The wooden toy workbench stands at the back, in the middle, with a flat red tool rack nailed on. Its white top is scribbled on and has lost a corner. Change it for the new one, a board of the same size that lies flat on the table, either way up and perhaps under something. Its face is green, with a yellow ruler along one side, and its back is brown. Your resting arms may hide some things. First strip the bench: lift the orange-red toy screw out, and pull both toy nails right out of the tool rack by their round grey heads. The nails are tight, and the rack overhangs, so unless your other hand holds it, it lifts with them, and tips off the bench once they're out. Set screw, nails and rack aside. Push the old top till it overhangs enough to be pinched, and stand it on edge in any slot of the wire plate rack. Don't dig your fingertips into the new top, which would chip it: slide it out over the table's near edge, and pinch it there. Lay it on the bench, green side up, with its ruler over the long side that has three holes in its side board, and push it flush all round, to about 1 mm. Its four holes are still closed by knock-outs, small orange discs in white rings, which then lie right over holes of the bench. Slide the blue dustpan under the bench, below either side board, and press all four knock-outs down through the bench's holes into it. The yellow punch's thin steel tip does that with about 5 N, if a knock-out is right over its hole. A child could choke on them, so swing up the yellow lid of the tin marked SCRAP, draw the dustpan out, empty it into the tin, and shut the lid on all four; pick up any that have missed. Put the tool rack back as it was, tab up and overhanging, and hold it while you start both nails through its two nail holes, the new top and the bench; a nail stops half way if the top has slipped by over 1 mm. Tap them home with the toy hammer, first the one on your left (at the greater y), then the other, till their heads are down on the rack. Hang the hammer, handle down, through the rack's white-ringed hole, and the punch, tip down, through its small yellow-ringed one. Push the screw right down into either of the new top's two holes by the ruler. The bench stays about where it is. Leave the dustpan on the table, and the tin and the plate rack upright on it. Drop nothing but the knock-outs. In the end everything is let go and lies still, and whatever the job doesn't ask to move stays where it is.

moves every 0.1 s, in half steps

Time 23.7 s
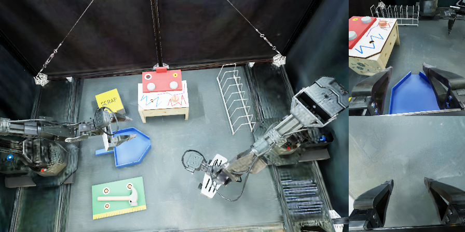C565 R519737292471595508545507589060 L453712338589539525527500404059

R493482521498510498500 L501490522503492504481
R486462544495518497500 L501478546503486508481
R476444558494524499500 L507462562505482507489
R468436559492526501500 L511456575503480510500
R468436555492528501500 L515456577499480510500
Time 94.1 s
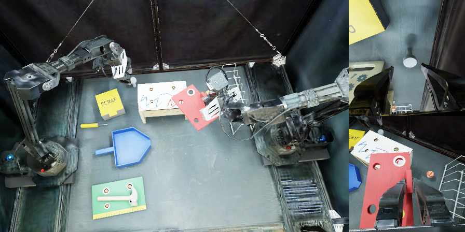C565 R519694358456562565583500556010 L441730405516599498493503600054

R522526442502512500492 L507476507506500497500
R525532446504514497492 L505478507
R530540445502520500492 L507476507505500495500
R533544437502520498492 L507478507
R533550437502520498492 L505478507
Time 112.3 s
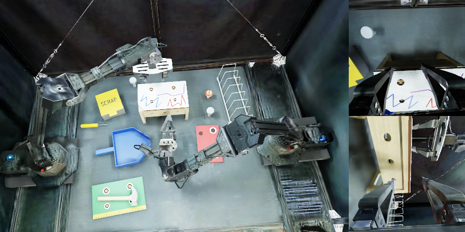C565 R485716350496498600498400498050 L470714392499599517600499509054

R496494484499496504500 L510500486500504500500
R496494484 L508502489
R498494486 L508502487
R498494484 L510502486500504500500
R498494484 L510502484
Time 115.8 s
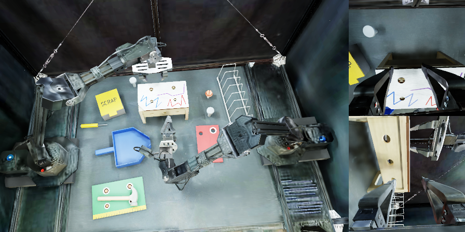C565 R485715348494498600500400498050 L470713391498599516599500511054

L485504508
L485504510
L485504508
L485498508
L485494510
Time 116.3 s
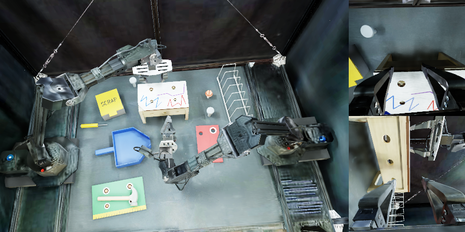C565 R485715348494498600500400498050 L470716391498599516599500511054

L485490510
L485490510
L485490510
L485490510
L485490510
L487490506
L492492503
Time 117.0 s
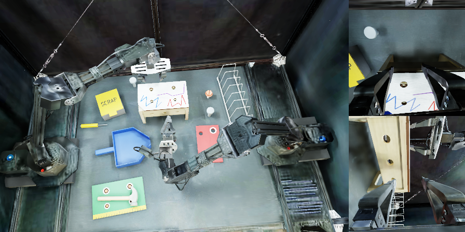C565 R485715348494498600500400498050 L468715392498599517599500512054

hold
hold
hold
L500500500
L500502500
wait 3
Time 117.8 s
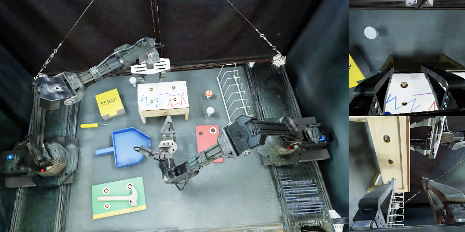C565 R485715348494498600500400498050 L468715392498599517599500512054

hold
L503500495
L507500491500502500500
L510500486
L514500482500506500500
L515500480500506500500
L519500477500508500500
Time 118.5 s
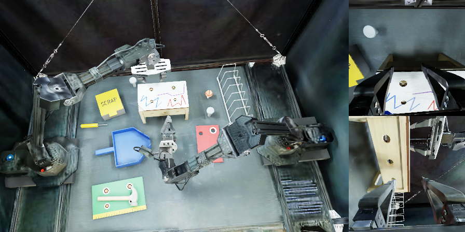C565 R485715348494498600500400498050 L469715391498599517599500512054

L519502475500508500500
L517502475500508500500
L517500475498506500500
L520502471498508502500
L522502471498508500500
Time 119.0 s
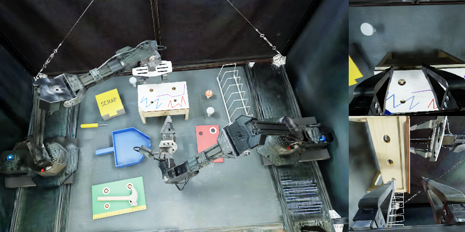C565 R485715348494498600500400498050 L470715389498599517600500510054

L524502470498508500500
L524502472500508500500
L524502472500508500500
L524502470500510500500
L522502471498508500500
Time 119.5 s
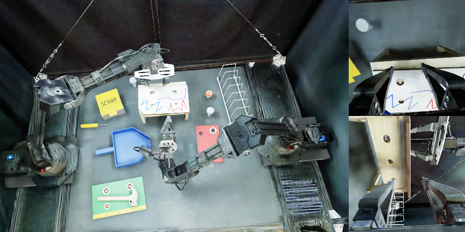C565 R485715348494498600500400498050 L472715386499598517600500506054

L521502477498506498500
L516502482
L516502484
L514502484
L514502486
L514502486
L514502486
L514502486
L514502486
L512502486
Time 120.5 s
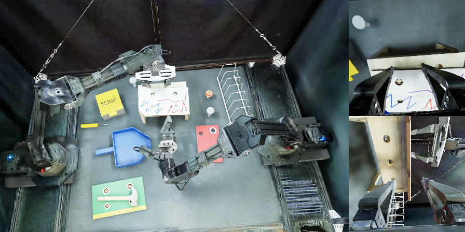C565 R485715348494498600500400498050 L473715384499599517600500505054

L509500491
L504502497
hold
hold
hold
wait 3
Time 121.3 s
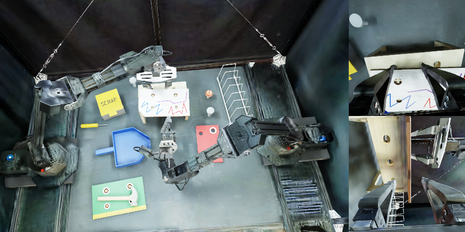C565 R485715348494498600500400498050 L475715383500599516600499504054

hold
hold
L498504502
L498504502
L498504502
L498504502
L498504502
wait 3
L497486507
L498470512
L488464518496498501500
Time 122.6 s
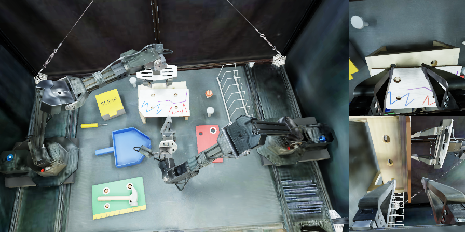C565 R485715348494498600500400498050 L475712383500599516600500503054

L477464525492494499500
L462482534484490498500
L455500537477488497500
L462506530481488497500
L473516522486490498500
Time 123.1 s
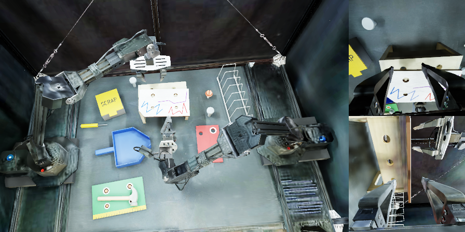C565 R485715348494498600500400498050 L469709389501600505600499508054

L485520510490494499500
L492522503492496499500
L491518505494496499500
L489522506
L487526506
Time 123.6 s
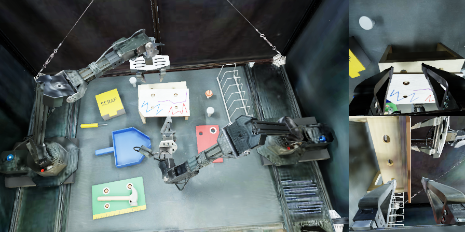C565 R485715348494498600500400498050 L469712389502600501599497510054

L488528504
L490526501
L490522501
L490514501
L490512501
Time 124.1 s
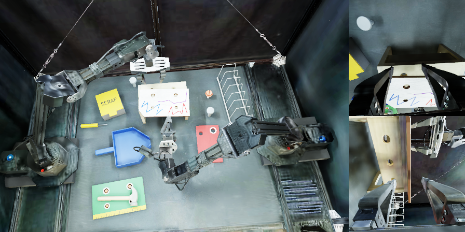C565 R485715348494498600500400498050 L469714389503600501599497510054

L490510501
L490508501
L490510501
L488510502
L490510501
L490506503
L492506503
L492506503
L492504503
L492506503
L492504503
L492502503
L492504503
L492504503
L492504503
L495502505
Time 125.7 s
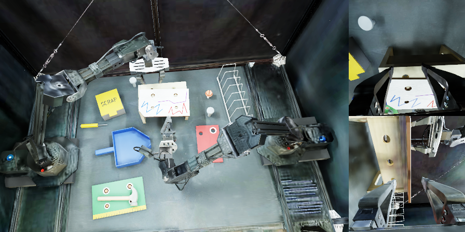C565 R485715348494498600500400498050 L468716390502600500599498511054

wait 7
L500500500
L500502500
hold
hold
hold
hold
L503502495498502500500
L509502491
L510502484500504502500
L516502482
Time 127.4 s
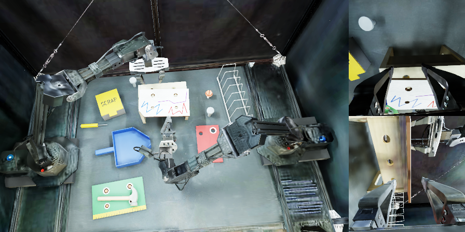C565 R485715348494498600500400498050 L467716390502600500599498511054

L517502479500506500500
L521502475498506500500
L522502471498508500500
L526502468498508500500
L500500500500500500500
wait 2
L503500495
L502486502
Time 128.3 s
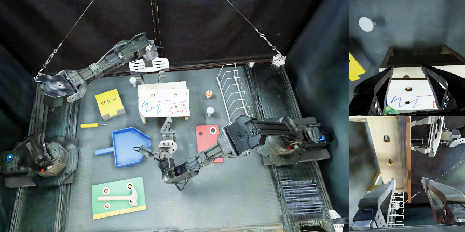C565 R485715348494498600500400498050 L467716389501600500600499510055

L501470508
L503462506
L502460502
L504482499
L504498497501498496500
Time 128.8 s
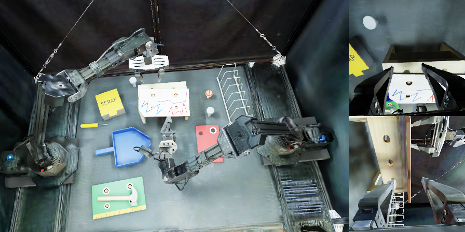C565 R485715348494498600500400498050 L467712389500600499600500509055

L506506497
L503504495
L501500496
L502498498
L502498498
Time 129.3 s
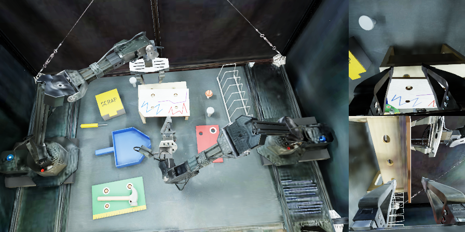C565 R485715348494498600500400498050 L467716389501600499600500510055

L504502497
hold
L501500494
L501496494
L501498492
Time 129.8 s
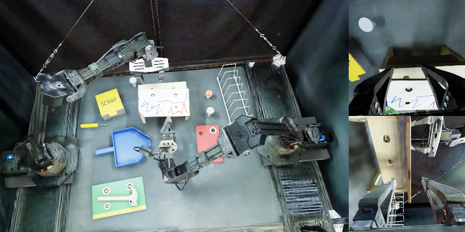C565 R485715348494498600500400498050 L467716390501600500599498510055

L503498492
L501496494
L503498492
L501498492
L503498492
L503496492
L503496492
L501496492
L503494492
L501494494
L501496494
L503494493
L503494493
L503496492
L503496492
L503496492
L503494492
L503496492
L503494493
L503494493
L501496494
L503494493
L503494493
L505496489
L510496484498502500500
L511496480
L515496478500504498500
L518496473500506498500
L522496469498506500500
L525496464498508500500
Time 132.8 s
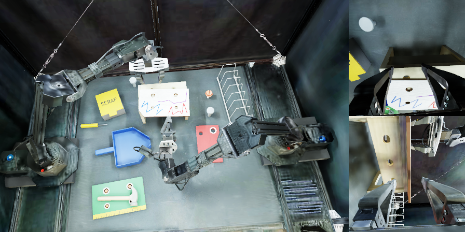C565 R485715348494498600500400498050 L467716390501600501600499510055

L529498460498510498500
L532498457498510498500
L536498452498512498500
L500500500500500500500
hold
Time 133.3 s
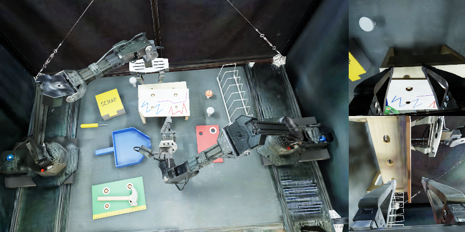C565 R485715348494498600500400498050 L467716389501600501600499509055

hold
L501500496
R485500506500504500500 L502484500
R470500516500510500500 L501470506
R472504528502510498500 L489454506
R481508539502508498500 L479446505
R491510538 L455448496
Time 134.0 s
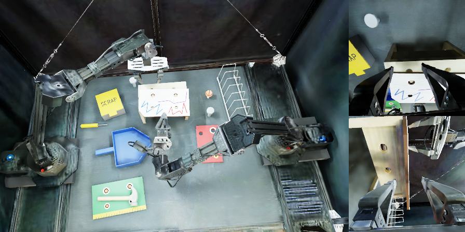C565 R481714352499498600500400498050 L465711388499600498600501508055

R495510535 L436446489503500495500
R497508525 L442462490
R498510514 L440470488
R501508506 L441474486
R503508504 L444472488
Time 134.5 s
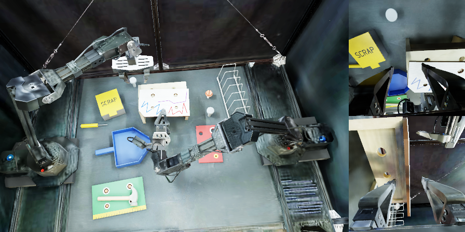C565 R480714355499499600501400499050 L452705384500600499600500508055

R503508504 L463480495
R503508504 L469482496
R503508504 L471486494
R503508504 L471484496
R503508504 L472486500
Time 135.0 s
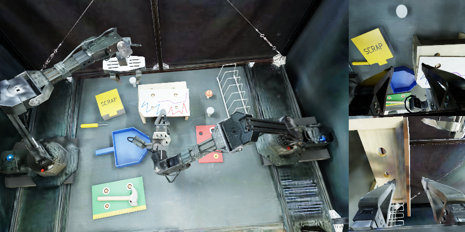C565 R480714355499498600500400498050 L446703381500600499600500508055

R501506504 L478486501
R501506504 L480490501
R501506504 L484490500
R502506502 L484490502
R502506500 L484490502
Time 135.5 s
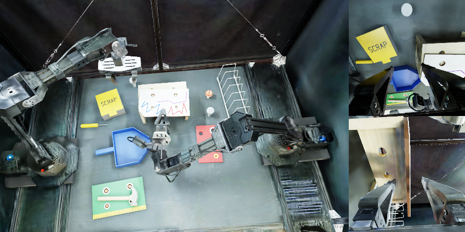C565 R480714355499498600500400498050 L442702380500600499600500508055

R502506500 L484490502
R500506500 L491492505
R500506500 L495494507
R500506500 L495496507
R500506500 L495496507
R500504500 L497494507
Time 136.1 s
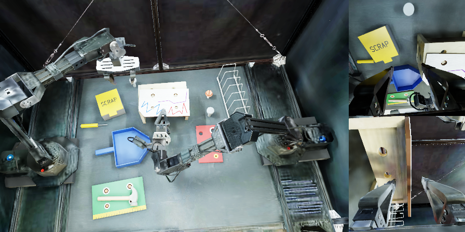C565 R480715355499498600500400498050 L441702380500600499600500508055

L497494507
L497494507
L499494506
L497494507
L497494507
L497494505
L497494507
L497494505
L497494505
L497494507
L497494507
L499494506
L497494505
L497494507
L497494507
L497494507
L497494507
L497494507
L497494507
L499494506
R500500500500500500460 L497494507
R500502500500500500460 L497494507
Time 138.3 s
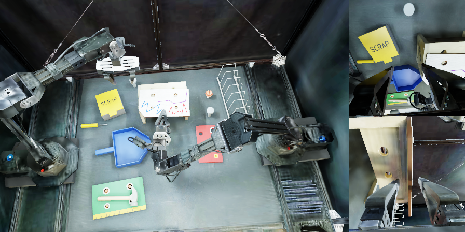C565 R480715355499498600499400498027 L441702380500600499600500508055

R500502500500500500464 L499494504
R500500500500500500483 L499494504
R500500500500500502495 L499496506
R500500500500500500495 L499496504
R500500500500500500495 L499496504
L499496504
L499496504
L499496506
L499496504
L499496504
L499496504
L499496504
L499496504
L500496502
L500496502
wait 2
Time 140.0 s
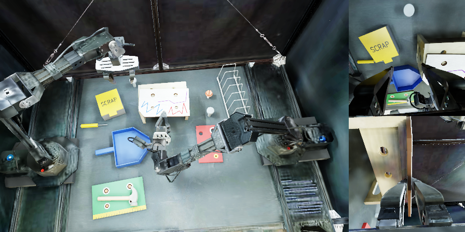C565 R480715355499498600499400498007 L441701380501600500600499509055

hold
R502476502 L500498502502498500480
R502452502 L500498502502498500480
R520434511500500502495 L500500502500500500489
R538422523499502506495
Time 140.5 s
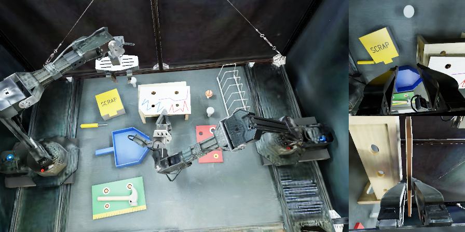C565 R482709356500498600498400498007 L441701381501600500600499509036

R536436523501502506495
R533450521499512518495
R533462521498522529495
R535464521499530535495
R533460521497532537495
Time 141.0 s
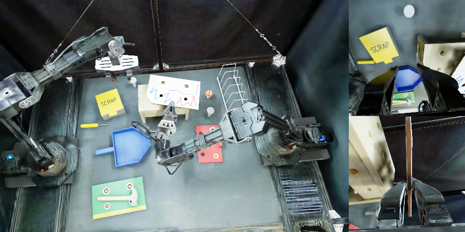C565 R490702361514499599512401498007 L441701381501600500600499509036

R531460522497534539495
R531462522496532539495
R531464522496532539495
R533466521497532539495
R533466521498534541495
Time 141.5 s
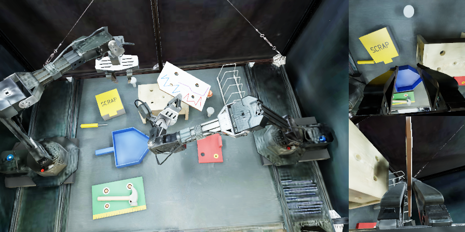C565 R497698366538508592536407493007 L441701381501600500600499509036

R533466521497534539495
R531466522497532539495
R532466524497532539495
R532468524497532539495
R531470522497532539495
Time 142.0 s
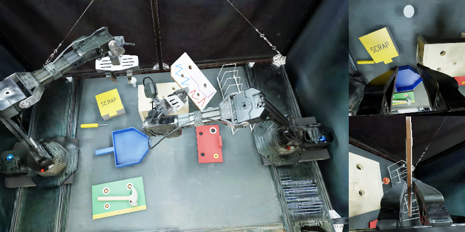C565 R504694371556521580555419482007 L441701381501600500600499509036

R533470521497532539495
R531472522497532539495
R531472522497530539495 L501502480502516500500
R529472522499530536495 L500506458502532500500
R531472522497530537495 L502512431502544500500
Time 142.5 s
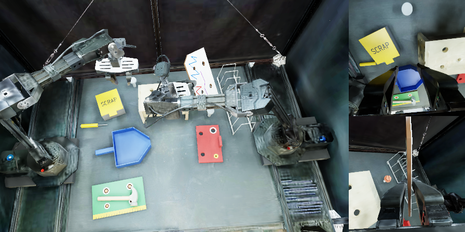C565 R512691376567537564568434468007 L440702378501600500600499498036

R531474522497532539495 L506514414502548500500
R532476524497532539495 L505516408500546500500
R531476522499530536495 L503518409500544500500
R520480515500520526495 L500514429500532502500
R518482514500520526495 L500514429500530502500
